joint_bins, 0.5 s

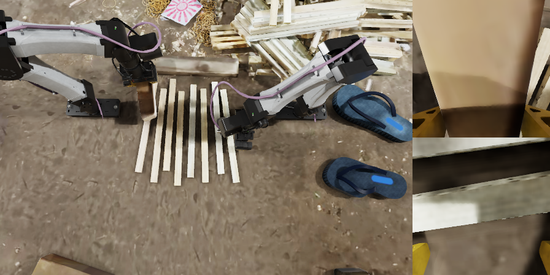R joints 111 93 44 -39 1 22, -88 -168 13, 0 4 -100, 100 -2 -1, 94. L joints -73 78 55 -66 0 -82, 67 190 113, 1 -3 -100, 16 -99 3, 57. Camera -307 -29 873, 22 -1 -97, 1 -100 1

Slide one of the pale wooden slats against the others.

128 128 128 128 128 128 255 57 129 127 130 127 106 47
